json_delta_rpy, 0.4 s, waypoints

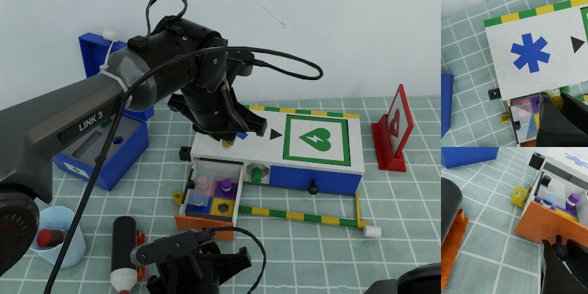R 278 73 41, 89 -1 -46, 15 -94 30, 18. L 414 33 133, 32 -15 -94, -42 -91 1, 15. Camera 10 22 557, 66 3 -75, 0 -100 -4

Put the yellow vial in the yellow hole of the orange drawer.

{"right": {"position": {"x": -0.3, "y": 0.3, "z": -0.7}, "rotation": {"roll": -0.1, "pitch": 0.2, "yaw": 0.0}, "grip": 0.00}, "left": {"position": {"x": -64.3, "y": 6.4, "z": -1.0}, "rotation": {"roll": -1.5, "pitch": -1.0, "yaw": 9.2}, "grip": 0.00}}
